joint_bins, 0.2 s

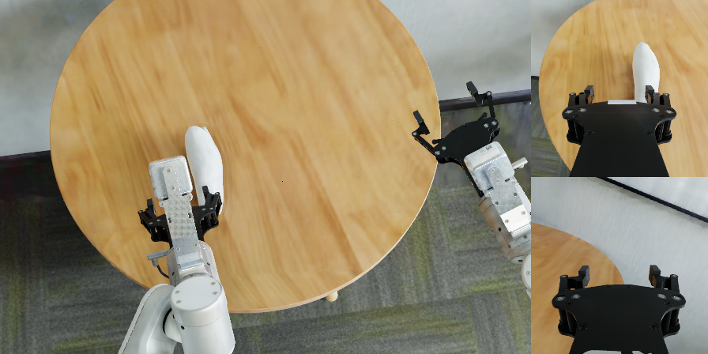R joints 13 34 -27 -81 14 -7 -2, 588 -234 144, 95 29 -11, 31 -89 34, 70. L joints -6 5 26 -94 -31 37 46, 508 133 69, 75 14 -65, 18 -98 -1, 70. Camera 178 40 1056, 34 -3 -94, -8 -100 0

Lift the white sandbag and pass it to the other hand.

128 128 128 128 128 128 128 255 121 118 134 145 133 120 130 255
